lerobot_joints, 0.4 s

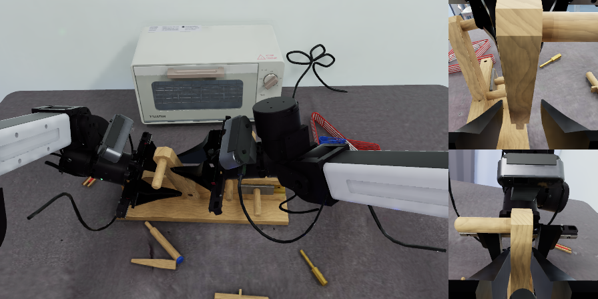R joints 36 109 73 16 -41 -26, 367 93 191, 20 95 -25, 97 -16 19, 18. L joints -5 121 91 -63 71 104, 378 103 133, -10 -95 -31, -97 17 -19, 36. Camera -38 32 606, 73 -3 -69, -3 -100 0
{"right_j1.pos": 36.0, "right_j2.pos": 108.9, "right_j3.pos": 72.8, "right_j4.pos": 16.0, "right_j5.pos": -40.7, "right_j6.pos": -25.7, "right_grip.pos": 20, "left_j1.pos": -5.2, "left_j2.pos": 121.0, "left_j3.pos": 91.4, "left_j4.pos": -62.9, "left_j5.pos": 71.4, "left_j6.pos": 104.5, "left_grip.pos": 41}

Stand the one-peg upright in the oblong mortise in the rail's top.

{"right_j1.pos": 36.0, "right_j2.pos": 108.9, "right_j3.pos": 72.8, "right_j4.pos": 16.0, "right_j5.pos": -40.7, "right_j6.pos": -25.7, "right_grip.pos": 0, "left_j1.pos": -5.7, "left_j2.pos": 120.4, "left_j3.pos": 90.6, "left_j4.pos": -59.7, "left_j5.pos": 71.5, "left_j6.pos": 101.7, "left_grip.pos": 36}
